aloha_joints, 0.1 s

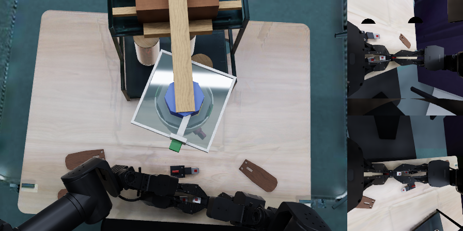R joints 10 -43 53 -130 15 59 33, 170 -68 25, 7 37 -93, 99 -17 1, 8. L joints -3 38 -51 -91 -4 -3 -45, 178 -18 19, -12 -79 -60, -99 15 0, 20. Camera 167 53 1206, 20 1 -98, 6 -100 0
[-0.044, 0.668, -0.895, -1.591, -0.064, -0.059, -0.783, 0.19, 0.170, -0.747, 0.928, -2.274, 0.267, 1.027, 0.571, 0.07]

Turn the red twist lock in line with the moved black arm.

[-0.044, 0.668, -0.895, -1.591, -0.064, -0.059, -0.783, 0.05, 0.168, -0.748, 0.928, -2.277, 0.266, 1.029, 0.573, 0.21]
